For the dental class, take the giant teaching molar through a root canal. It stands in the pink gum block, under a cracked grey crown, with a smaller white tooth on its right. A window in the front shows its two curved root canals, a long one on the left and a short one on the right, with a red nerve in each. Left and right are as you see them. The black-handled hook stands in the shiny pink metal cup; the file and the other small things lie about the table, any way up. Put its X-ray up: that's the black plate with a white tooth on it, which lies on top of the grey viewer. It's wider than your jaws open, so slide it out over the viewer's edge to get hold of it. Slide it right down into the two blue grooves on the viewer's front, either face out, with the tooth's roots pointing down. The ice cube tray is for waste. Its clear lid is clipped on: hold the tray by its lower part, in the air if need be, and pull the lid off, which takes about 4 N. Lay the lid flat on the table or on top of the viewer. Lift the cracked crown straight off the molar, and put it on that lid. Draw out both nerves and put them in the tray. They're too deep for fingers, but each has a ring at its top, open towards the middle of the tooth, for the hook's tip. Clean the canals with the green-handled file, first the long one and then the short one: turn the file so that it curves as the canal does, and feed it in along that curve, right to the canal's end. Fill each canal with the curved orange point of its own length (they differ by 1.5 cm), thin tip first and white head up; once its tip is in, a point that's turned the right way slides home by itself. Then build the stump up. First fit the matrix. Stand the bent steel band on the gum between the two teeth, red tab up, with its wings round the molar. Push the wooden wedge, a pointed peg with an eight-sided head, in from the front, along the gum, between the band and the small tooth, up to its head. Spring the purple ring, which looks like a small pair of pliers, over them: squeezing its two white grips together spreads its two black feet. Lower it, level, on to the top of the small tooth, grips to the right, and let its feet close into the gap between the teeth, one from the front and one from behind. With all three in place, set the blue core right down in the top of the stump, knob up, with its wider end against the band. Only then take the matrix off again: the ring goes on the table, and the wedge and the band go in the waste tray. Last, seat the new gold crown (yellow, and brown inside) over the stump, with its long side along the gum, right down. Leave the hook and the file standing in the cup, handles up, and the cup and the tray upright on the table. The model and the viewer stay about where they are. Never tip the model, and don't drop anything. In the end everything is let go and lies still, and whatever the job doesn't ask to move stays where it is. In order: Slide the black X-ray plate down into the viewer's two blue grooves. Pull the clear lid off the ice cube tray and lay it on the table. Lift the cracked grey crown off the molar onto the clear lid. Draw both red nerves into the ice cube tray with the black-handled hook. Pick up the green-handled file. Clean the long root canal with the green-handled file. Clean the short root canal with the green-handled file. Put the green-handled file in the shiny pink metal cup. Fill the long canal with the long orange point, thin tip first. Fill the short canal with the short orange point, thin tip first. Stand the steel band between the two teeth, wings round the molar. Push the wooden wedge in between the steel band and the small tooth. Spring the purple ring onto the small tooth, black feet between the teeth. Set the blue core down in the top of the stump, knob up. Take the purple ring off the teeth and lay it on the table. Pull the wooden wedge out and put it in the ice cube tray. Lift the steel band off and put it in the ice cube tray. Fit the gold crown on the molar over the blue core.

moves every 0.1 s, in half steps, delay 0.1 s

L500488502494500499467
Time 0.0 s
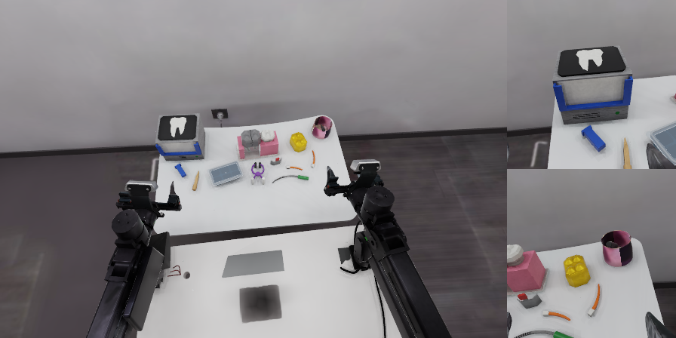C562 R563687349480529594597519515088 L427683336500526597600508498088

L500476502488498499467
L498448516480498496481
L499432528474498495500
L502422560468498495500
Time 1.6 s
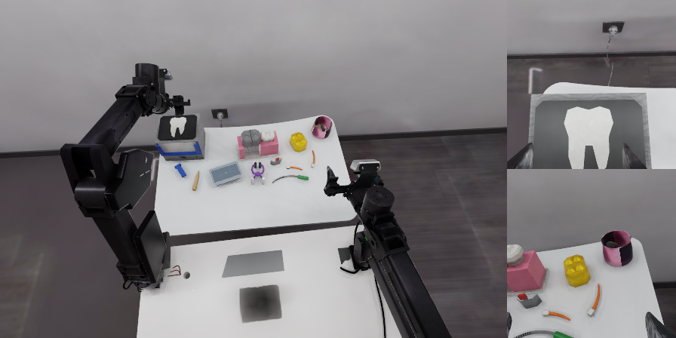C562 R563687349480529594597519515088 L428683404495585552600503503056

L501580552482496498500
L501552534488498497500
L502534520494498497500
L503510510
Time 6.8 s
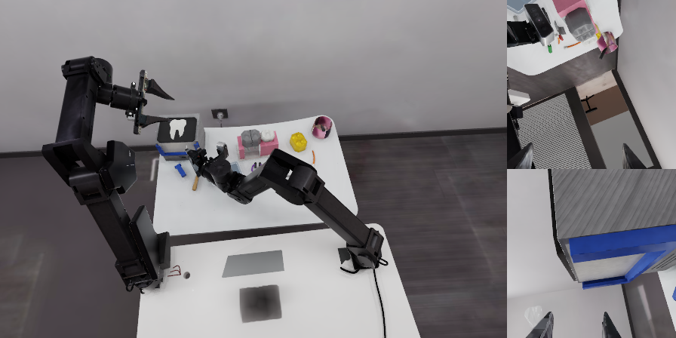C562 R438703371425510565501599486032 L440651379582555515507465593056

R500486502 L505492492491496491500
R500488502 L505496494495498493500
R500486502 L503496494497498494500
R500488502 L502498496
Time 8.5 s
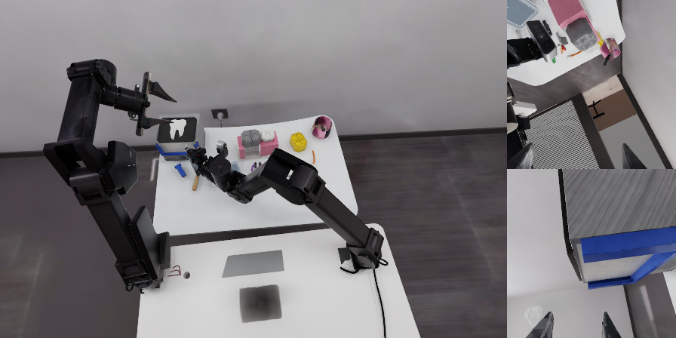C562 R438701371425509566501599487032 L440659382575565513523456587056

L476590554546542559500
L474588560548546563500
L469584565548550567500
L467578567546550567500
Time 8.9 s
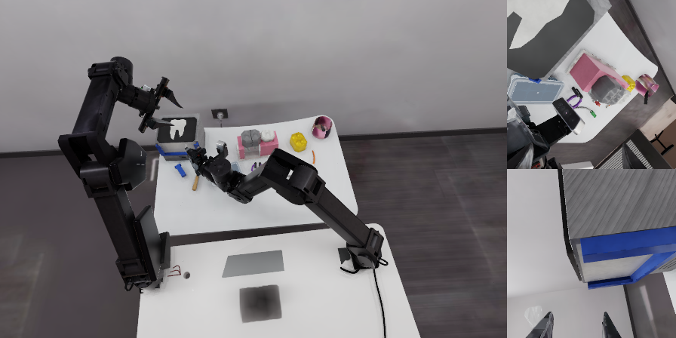C562 R438701371425509566501599487032 L437675390552584515562451562056

L467572569542550566500
L465566573539552568500
L467556571535550568500
L469546571533548568500
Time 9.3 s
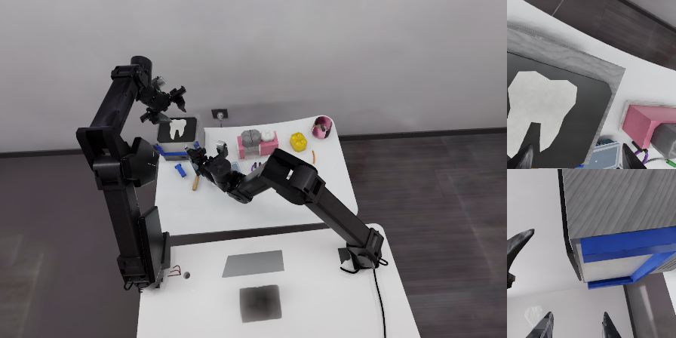C562 R438701371425509566501599487032 L433689401522595523592472528056

L474534562526540559500
L477526552521534550500
L480514534513522533500
L485506525510512523500
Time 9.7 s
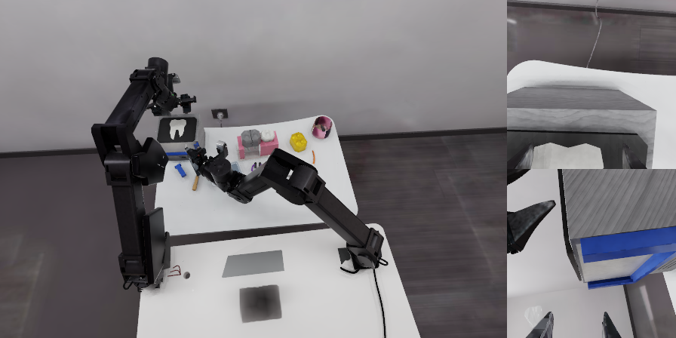C562 R438701371425509566501599487032 L431695408503595531600495506056

L488502515507504513500
L493500511505502509500
L493500509503502506500
L493498509503500506500
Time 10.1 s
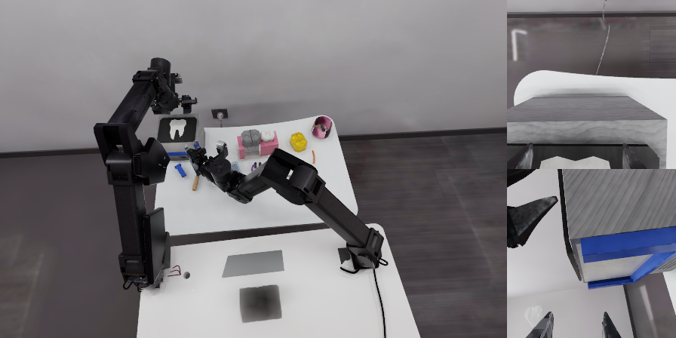C562 R438701371425509566501599487032 L430696409500595532600500502056

L493498509503500506500
L493498507503500506500
L497500506
L500500504
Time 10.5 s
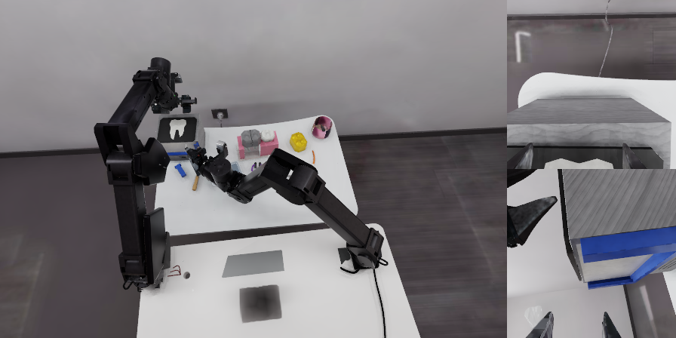C562 R438701371425509566501599487032 L429696410498594533600502502056

hold
hold
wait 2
R494500499506510501500 L500514504
R488500499510520501500 L499528506
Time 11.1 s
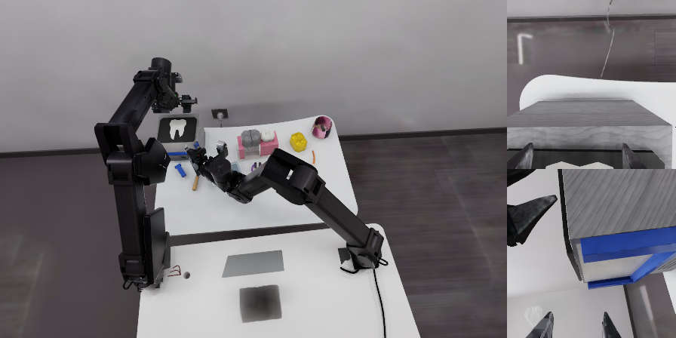C562 R438700372426508567500599489032 L429696410497594534600502502056

R477504494514532501500 L500532502
R473514491514540499500 L498526500
R479516492510534499500 L500510502
R484516496506524499500 L500502502
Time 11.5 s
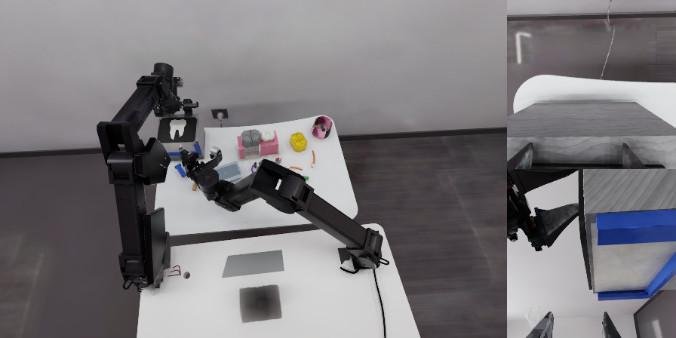C562 R432700370442499581497600498032 L429701411497594534600502502056

R494512503502512498500 L498500496
R500510504500502498500 L499500494502498500500
R500512502 L499500486
R500512500 L498500476
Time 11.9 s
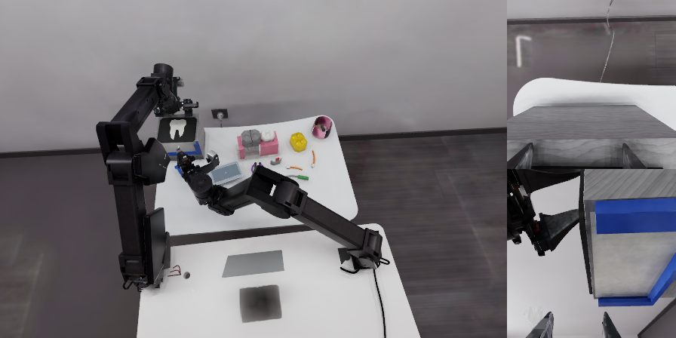C562 R431700371446498584496600500032 L429701410497593536600502502056

R498512500 L499502470
R498510498 L499502470498496500500
R498510500 L501502470
R500508500 L501502470
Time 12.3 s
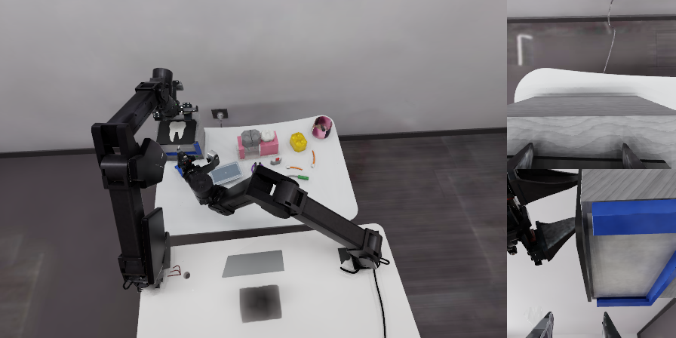C562 R431701371445498584496600500032 L429701406496593536600503503056

R500506500 L500502478494498499500
L500502484492498499500
L499498486492498499500
L499494490494500499500
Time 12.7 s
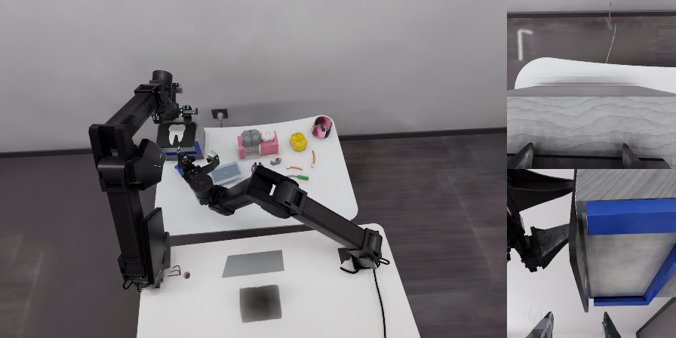C562 R431701371445498584497600500032 L429700403496594534600503503056

L498474498496498500500
L496454504500496500500
L485442505506494499500
L478440500510490499500
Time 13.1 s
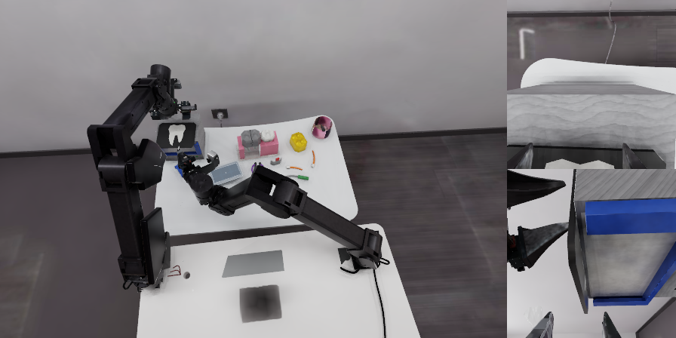C562 R431701371445498584497600500032 L429694404496594534600503504056

L458422480518488500500
L438412460522486500500
L426412440524484500500
L422418432524484500500
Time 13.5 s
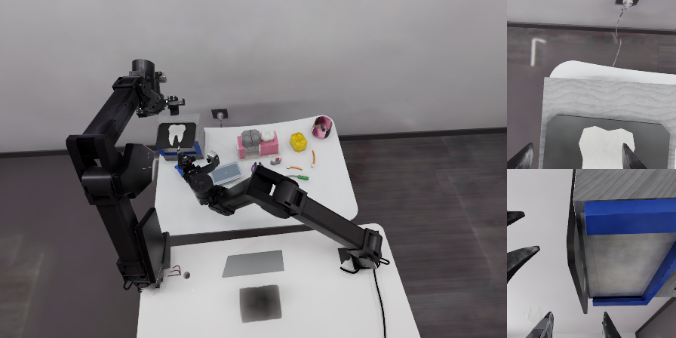C562 R431701371445499584497600500032 L418680396492589545599502513056

L426426420524486502500
L430430415524486502500
L437438407524484504500
L440444401525484507500
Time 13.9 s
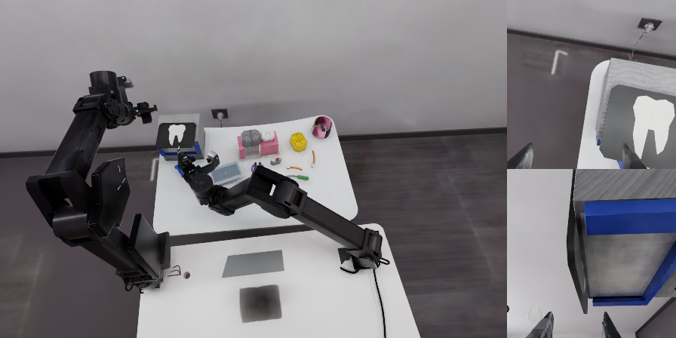C562 R431701371445499584497600500032 L404667379484582555597502525056

L448454394527482507500
L453462389529482509500
L461476386531480511500
L466488382531480513500
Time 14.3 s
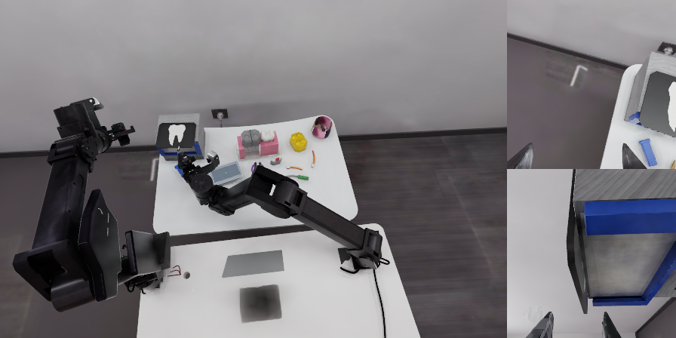C562 R431701371445499584497600500032 L394660355471570565592503538056

L471508387531478515500
L477520391530478517500
L481528412526480517500
L485530432523484514500
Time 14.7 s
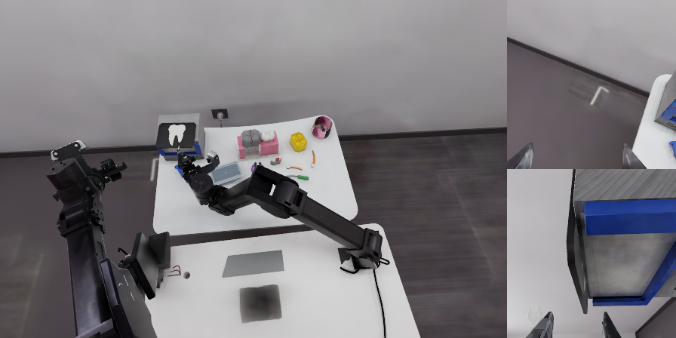C562 R431701371445499584497600500032 L390665333453553571585504553056

L492526459515490510500
L496520476509494507500
L499506490506498503500
L498498498
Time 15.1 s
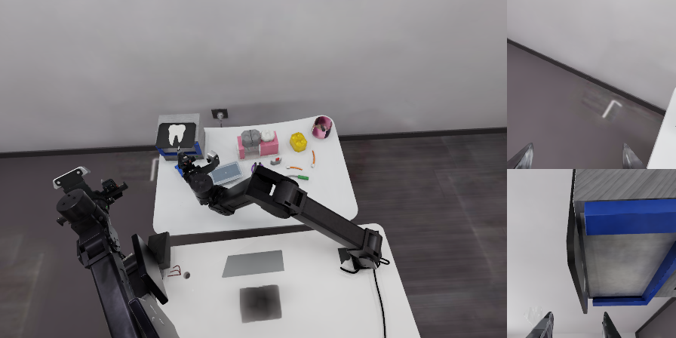C562 R431701371445499584497600500032 L389670326446546571581505558056

L500496504
L500496504
L500496504
L502496504
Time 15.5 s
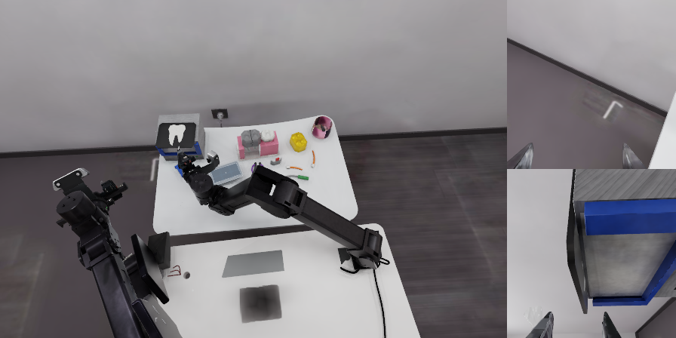C562 R431701371445499584497600500032 L388670326447546571581504558056

L502496504
hold
hold
hold
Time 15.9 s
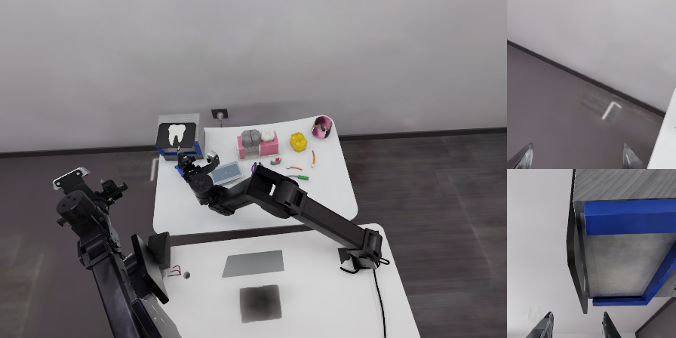C562 R431701371445499584497600500032 L389669327447546571582504558056

hold
R495500510490502501500
R490500519480502500500
R483496530468502499500
R478488538462502498500
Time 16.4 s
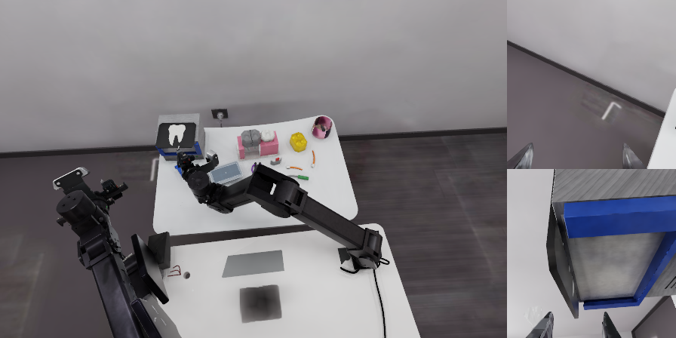C562 R429703374446509584499599489032 L389669327447546572582504558056

R478490536462502498500
R481504530462502494500
R488502519474502495500
R493494509486502499500
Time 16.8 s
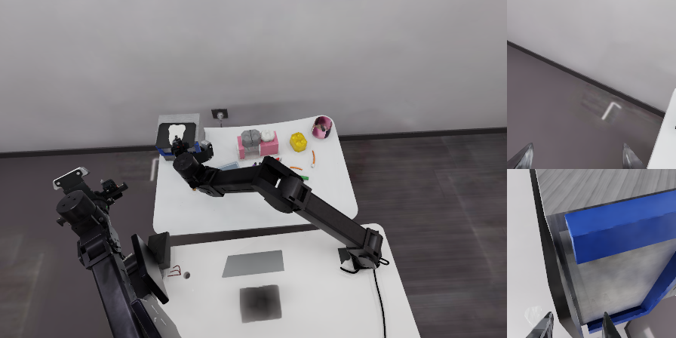C562 R425701380447527580500595468032 L389669327447546572582504558056

R498488504494502497483
R500476504500502500483
R501470506500502500490
R503458508
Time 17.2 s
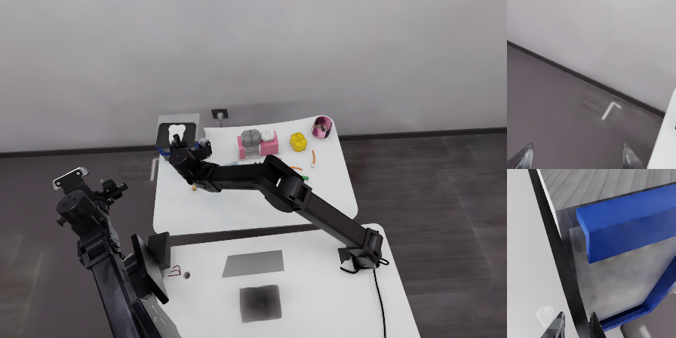C562 R425701380448531580502594465016 L389669327447546572582504558056

R503452508
R501450510
R499466506504502504484
R500478504504502502484
